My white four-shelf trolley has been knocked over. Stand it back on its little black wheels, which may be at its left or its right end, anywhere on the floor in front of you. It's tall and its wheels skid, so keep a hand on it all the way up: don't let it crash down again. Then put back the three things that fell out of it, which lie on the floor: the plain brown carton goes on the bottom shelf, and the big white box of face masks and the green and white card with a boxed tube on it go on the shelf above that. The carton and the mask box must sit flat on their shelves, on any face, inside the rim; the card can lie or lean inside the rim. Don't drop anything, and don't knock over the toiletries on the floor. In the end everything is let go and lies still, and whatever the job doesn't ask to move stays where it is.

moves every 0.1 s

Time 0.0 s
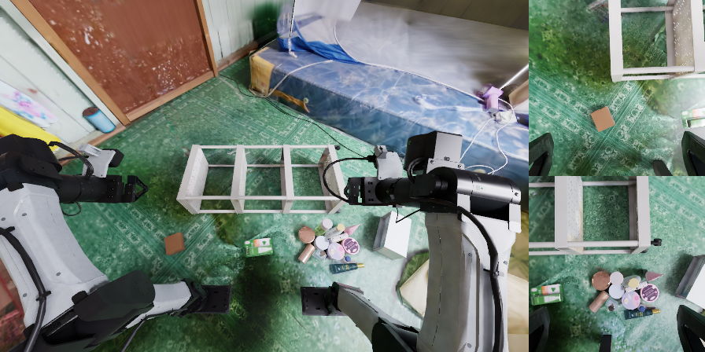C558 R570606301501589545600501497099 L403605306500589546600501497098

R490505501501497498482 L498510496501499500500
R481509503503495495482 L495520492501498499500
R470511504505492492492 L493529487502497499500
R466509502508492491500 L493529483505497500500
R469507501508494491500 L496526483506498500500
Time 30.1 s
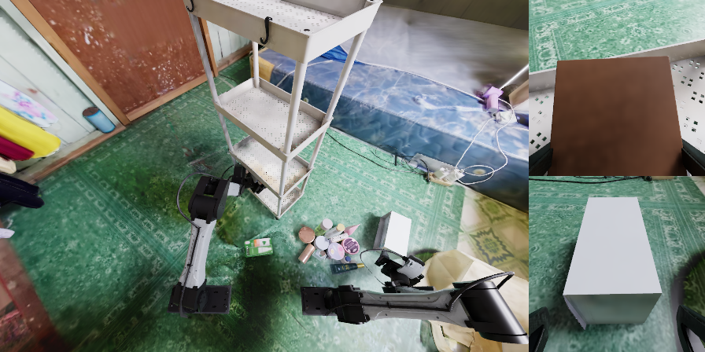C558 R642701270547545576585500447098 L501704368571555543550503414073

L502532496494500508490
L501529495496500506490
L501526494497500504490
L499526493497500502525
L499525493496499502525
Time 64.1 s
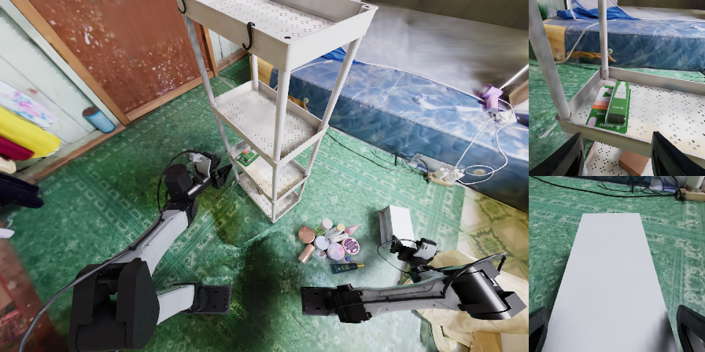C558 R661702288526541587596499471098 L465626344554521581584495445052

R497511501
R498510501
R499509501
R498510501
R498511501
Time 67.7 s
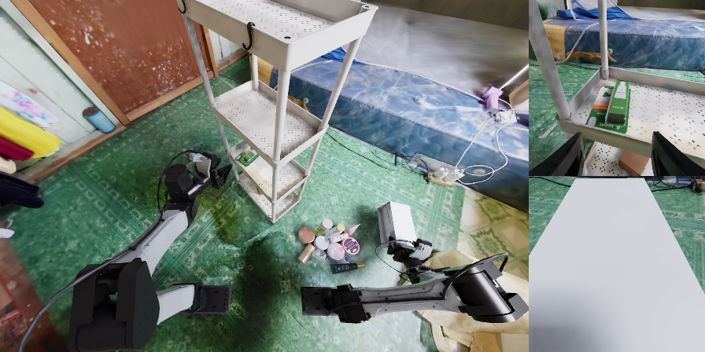C558 R652698287520543588596508474080 L465626344554521581584495445052

R468428506505491495490
R463429507506490494490
R458433507507489494490
R454437507508488494490
R450440509508487495490
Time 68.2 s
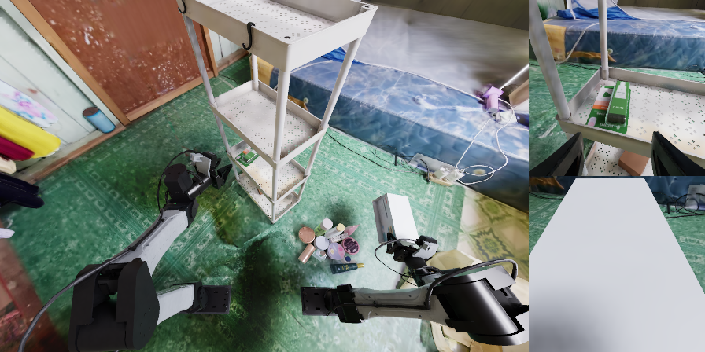C558 R635676287511537592598511484080 L465626344554521581584495445052

R447442510508487495490
R452450510507488494490
R456458508507489494490
R459465507506489496490
R471474506504492496490
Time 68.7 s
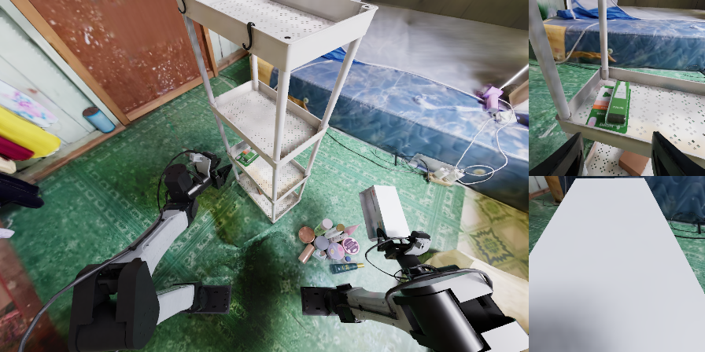C558 R616661289500531595599512497080 L465626344554521581584495445052

R471475506505492495490
R465475505504491496490
R456474506505490497490
R469477506505491495490
R469478505505491496490
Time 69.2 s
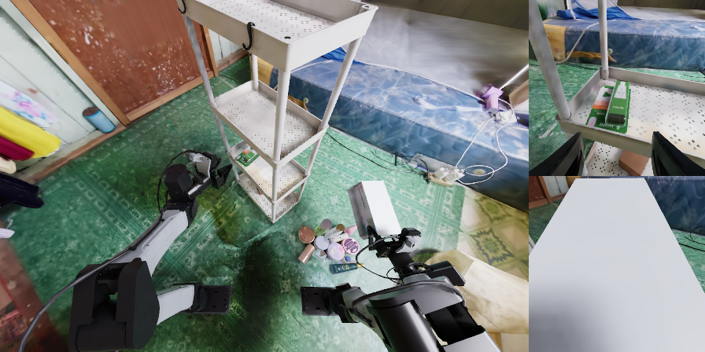C558 R604654290492527596599511505080 L465626344554521581584495445052

R464480504504491498490
R456476504505490497490
R468480503504492497490
R468482503504491498490
R464482502503490499490
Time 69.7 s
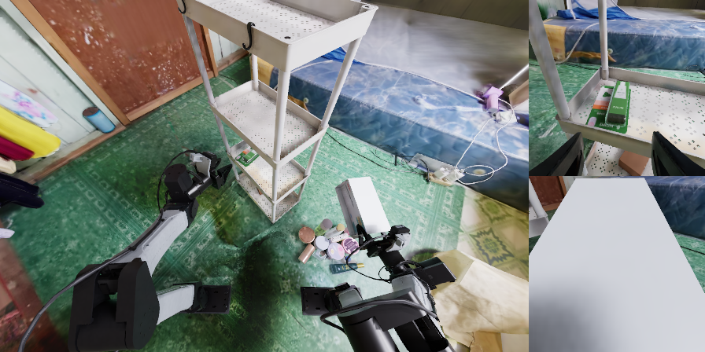C558 R591649291483525595598511515080 L465626344554521581584495445052

R458480502504489498490
R468482502504491497490
R472485502503492498490
R474488501502493501490
R474489501502493501490
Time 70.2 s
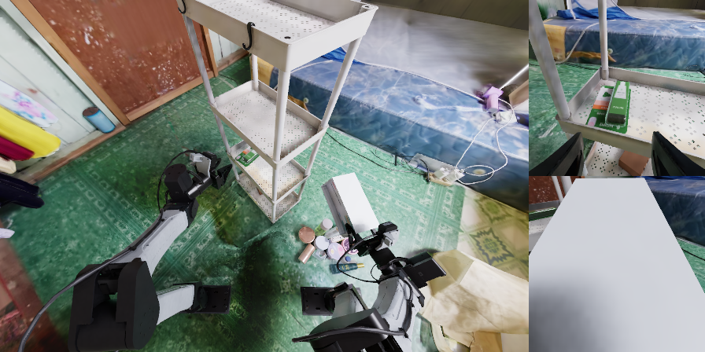C558 R580644292474523594597506525080 L465626344554521581584495445052

R478490501501494501490
R481492500501495502490
R484493500501496502490
R485493500500496502490
R486493500500496501490
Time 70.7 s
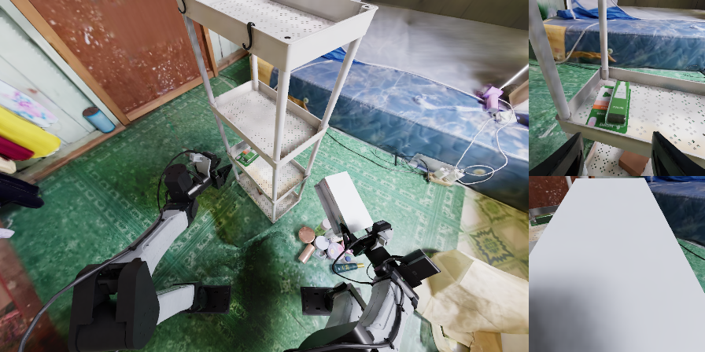C558 R574642292469522593595507530080 L465626344554521581584495445052

R487493500501496501490
R488492501501497500490
R490494501
R493495500
R496497500
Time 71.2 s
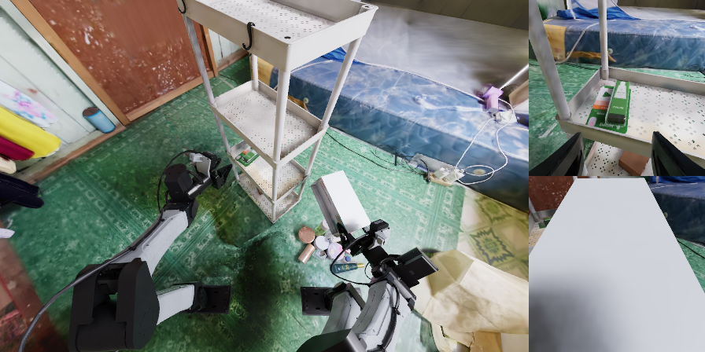C558 R571641292467521592594508533080 L465626344554521581584495445052

R496497500
R496497500
R496497500
R497498500
hold
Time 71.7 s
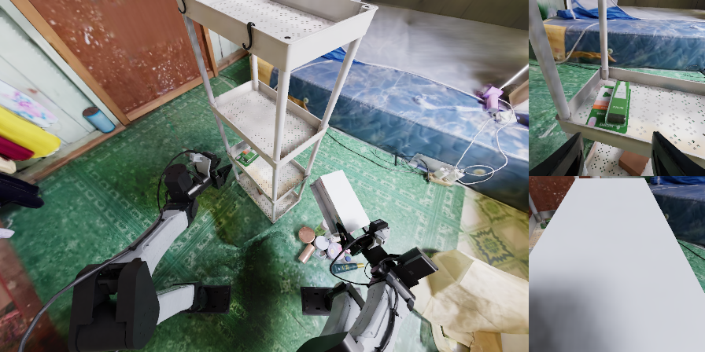C558 R570640292466521592594507533080 L465626344554521581584495445052

hold
hold
hold
hold
R490496503500496499490
R480493505500492498490
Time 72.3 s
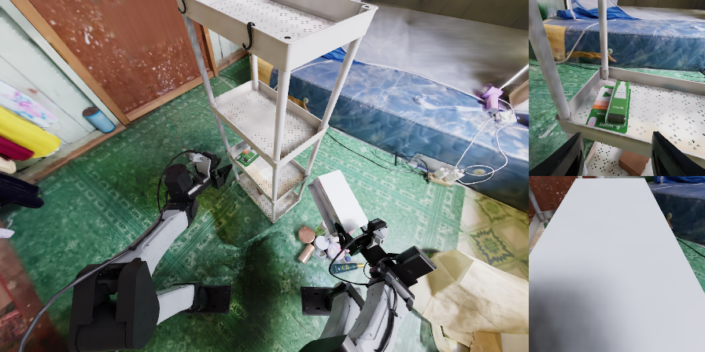C558 R568640292463521590593507537080 L465626344554521581584495445052

R470488509501489498490
R466486511501489498490
R474489509499492501490
R476493512496494503490
R476492518497495501490
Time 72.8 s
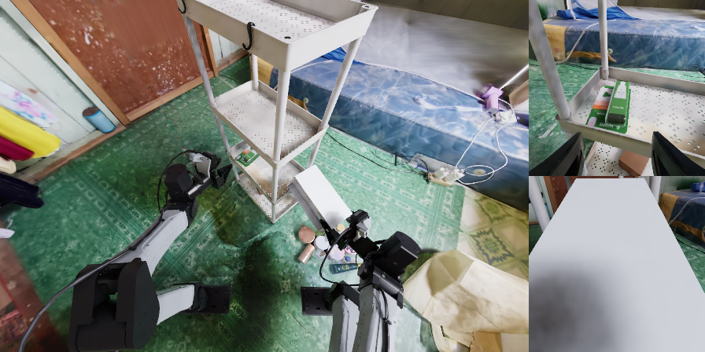C558 R554635295448520583585502553080 L465626344554521581584495445052

R483493516497497500490
R486493521496500501490
R486488529498501499490
R486484530500501499490
R488482534500503498490
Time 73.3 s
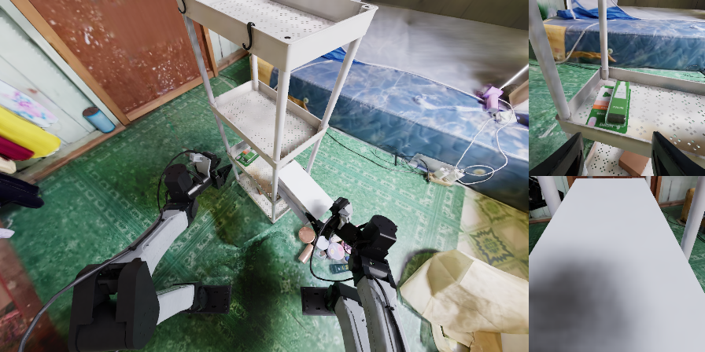C558 R542634302438523575577505563080 L465626344554521581584495445052

R487481537501504498490
R487479537503504498490
R487480540503505498490
R486481542503506498490
R487481541503506498490
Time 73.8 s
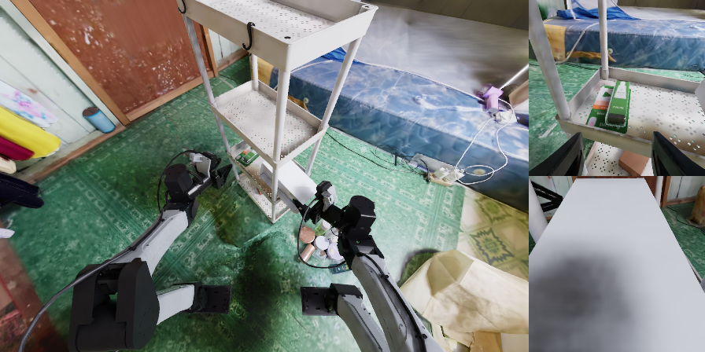C558 R531632314435526571575505566080 L465626344554521581584495445052

R487481542504507498490
R486480545505507498490
R488481541505506498490
R490484540504506498490
R491484537505506498490
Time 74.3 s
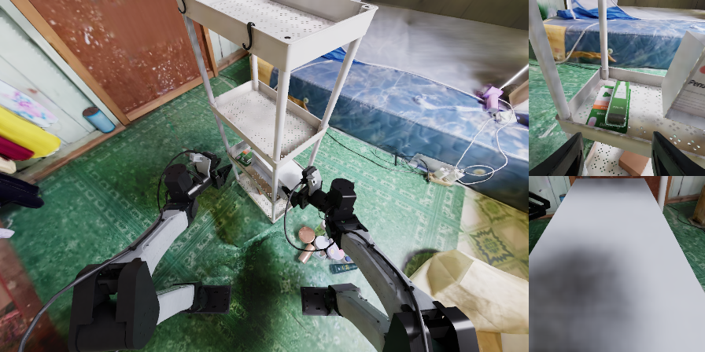C558 R522631326436528571575505566080 L465626344554521581584495445052

R491485535505506498490
R496484528505506498490
R498485525505505498490
R499485524505505499490
R498487523504504499490
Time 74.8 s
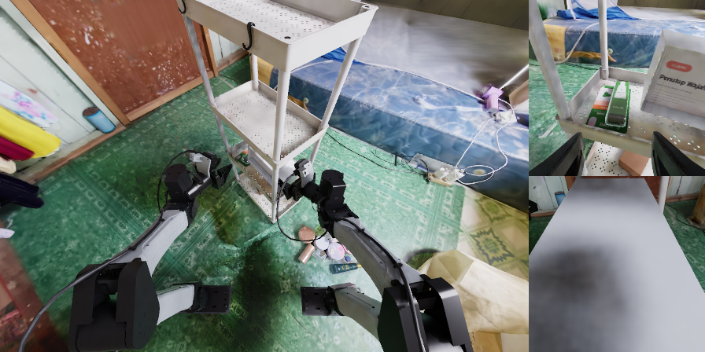C558 R519631333437530572576504565080 L465626344554521581584495445052

R498488522504504499490
R500486519505504499490
R501488517504504498490
R502491516504504498490
R502493516503504498490
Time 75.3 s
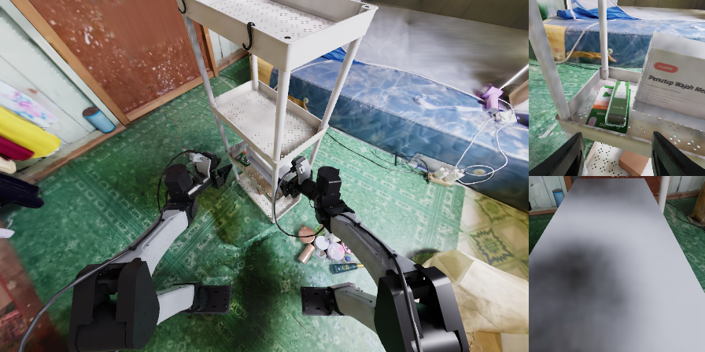C558 R517632336438532571576504565080 L465626344554521581584495445052

R502495515503503497490
R502491515504503497490
R502488514505503498490
R502487513506503498490
R503487512505503498490
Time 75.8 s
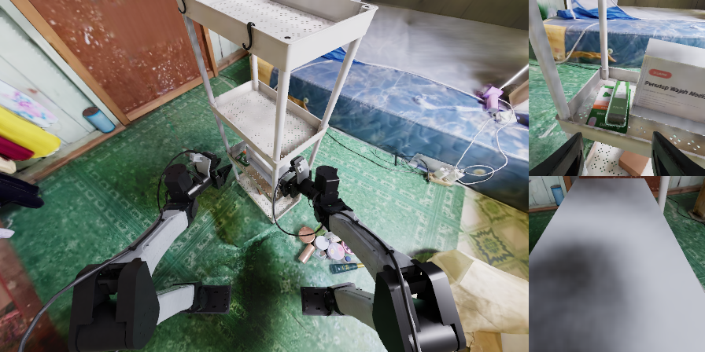C558 R517633336438533571576504564080 L465626344554521581584495445052

R503487512505503498490
R503487512505503498490
R503490510505503499490
R502495506503502499490
R501498503
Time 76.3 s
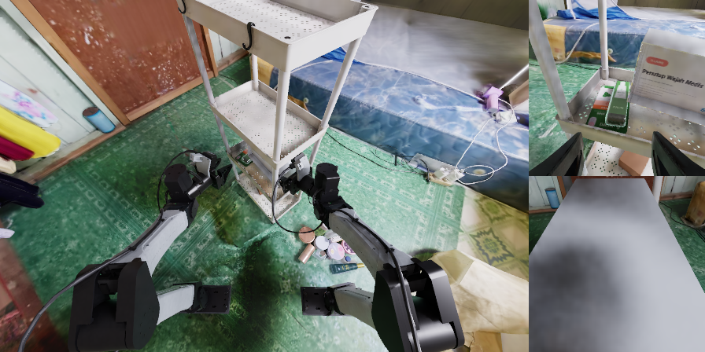C558 R518631339440532574578501563080 L465626344554521581584495445052

R501498502
R500497501
hold
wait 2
R502505499498500498490
R504511498496500497490
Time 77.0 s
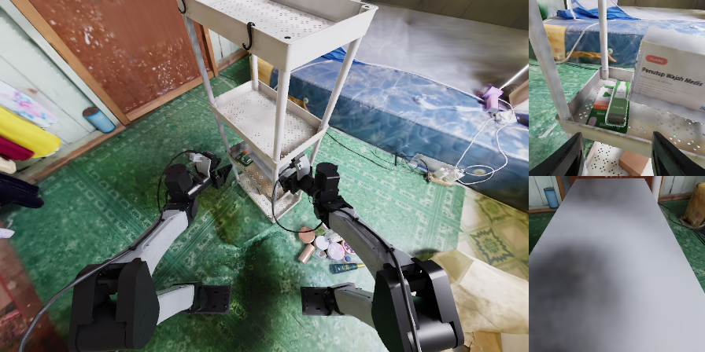C558 R518631339441532574578500562080 L465626344554521581584495445052

R505517498495500496490
R505520499495500496490
R504517499496500496490
R504517499496500497490
R504515499497501498490
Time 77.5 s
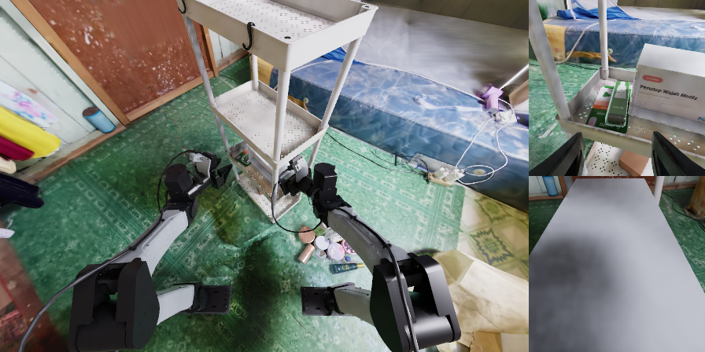C558 R518636339441538572577500563080 L465626344554521581584495445053

R503516499497501499490
R504516498497501499490
R504517498497501499490
R504519497497501499490
R504518496497501499490
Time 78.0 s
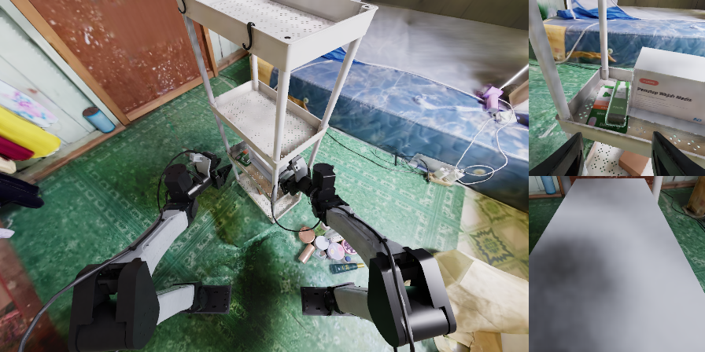C558 R518638340442538572578499563080 L465626344554521581584495445053

R504517494496500499490
R504517493496500499490
R503517492496500499520
R502517491496500499520
R502517491495501499516
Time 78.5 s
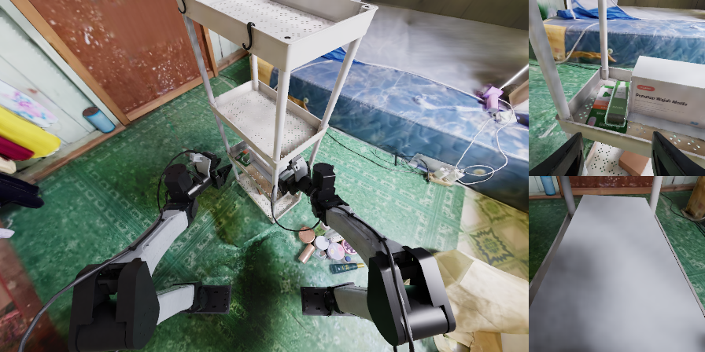C558 R518637341442537573578498563098 L465626344554521581584495445053

R503519491494501499500
R503518491495501499500
R503518491495500499500
R503519491494500499500
R502515492495500499500
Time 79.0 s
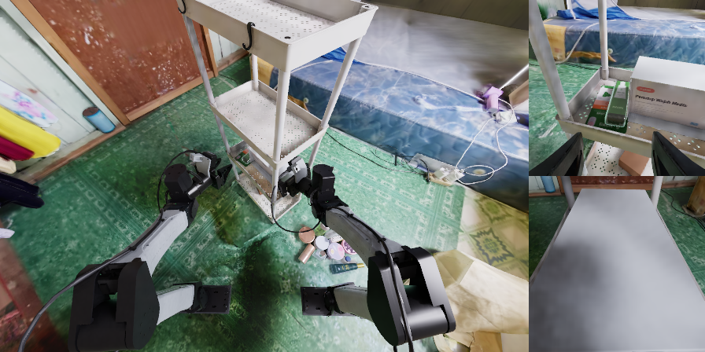C558 R518639340442539572578499563098 L465626344554521581584495445053

R502511494497500500500
R502506496
R501502498
hold
R500498500
R500498500
R500498500
hold
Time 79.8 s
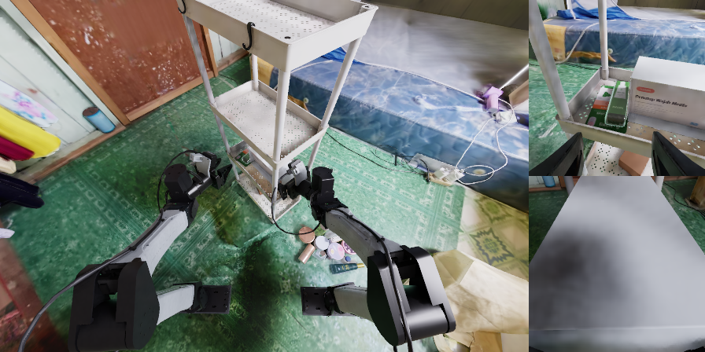C558 R518642338443541571578500563098 L465626344554521581584495445053

hold
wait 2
R504498493
R510496487
R514493482
R518492481
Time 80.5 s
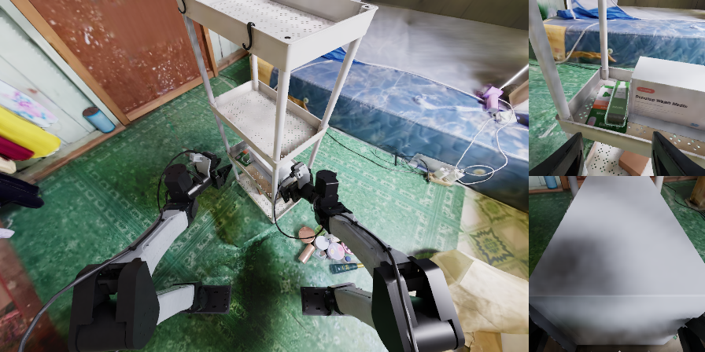C558 R521641334442540571578500563098 L465626344554521581584495445053

R519493481
R519495480
R521494477
R521494475500499498500
R518494478
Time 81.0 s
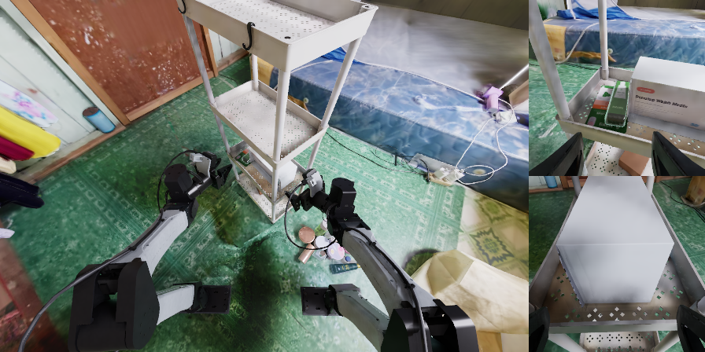C558 R529638325443540571578501562098 L465626344554521581584495445053

R515494482
R513497485
R511499487
R509499488
R508500490
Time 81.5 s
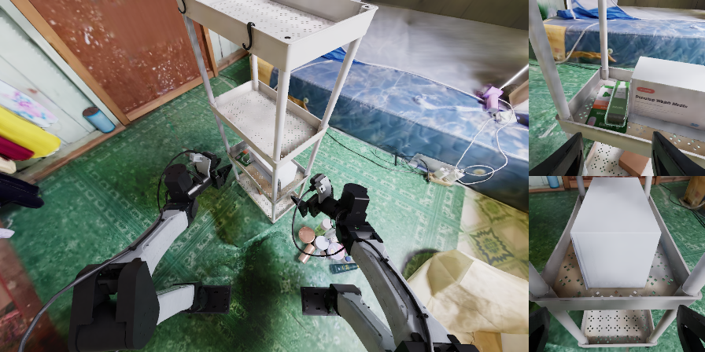C558 R533636319443540571578500563098 L465626344554521581584495445053

R507500491
R507501492
R507501492
R507501493
R505502495
